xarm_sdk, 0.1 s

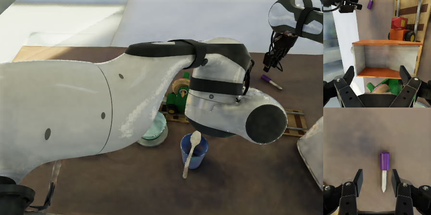R 759 -355 84, -2 5 -100, 67 -74 -5, 46. L 507 -158 183, 78 -5 -62, -62 5 -78, 87. Camera 9 2 705, 63 8 -77, 9 -100 -3
right.set_servo_cartesian([759.4, -354.7, 83.9, -176.9, -0.9, 41.8])
right.set_gripper_position(444)
left.set_servo_cartesian([507.4, -158.0, 182.9, -128.3, 0.5, -93.9])
left.set_gripper_position(850)

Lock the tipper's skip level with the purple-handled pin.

right.set_servo_cartesian([770.9, -360.8, 75.3, -179.8, 0.3, 41.8])
right.set_gripper_position(442)
left.set_servo_cartesian([508.4, -162.1, 181.5, -128.7, 0.5, -94.2])
